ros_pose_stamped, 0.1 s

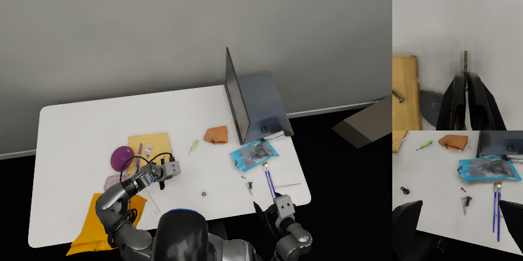R 162 -265 194, 72 35 -60, 40 -92 -6, 82. L 265 87 29, 9 -41 -91, -96 -27 3, 3. Camera 77 -13 1020, 38 0 -93, 3 -100 1
right_pose: {position: {x: 0.1617, y: -0.2653, z: 0.1943}, orientation: {x: -0.878, y: -0.169, z: -0.432, w: 0.118}}
right_gripper: {position: 0.0818}
left_pose: {position: {x: 0.2647, y: 0.0870, z: 0.0291}, orientation: {x: 0.782, y: -0.586, z: 0.162, w: 0.138}}
left_gripper: {position: 0.0030}

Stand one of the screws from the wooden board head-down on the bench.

right_pose: {position: {x: 0.1617, y: -0.2654, z: 0.1944}, orientation: {x: -0.878, y: -0.169, z: -0.432, w: 0.117}}
left_pose: {position: {x: 0.2619, y: 0.0841, z: 0.0223}, orientation: {x: 0.760, y: -0.610, z: 0.170, w: 0.145}}
left_gripper: {position: 0.0000}
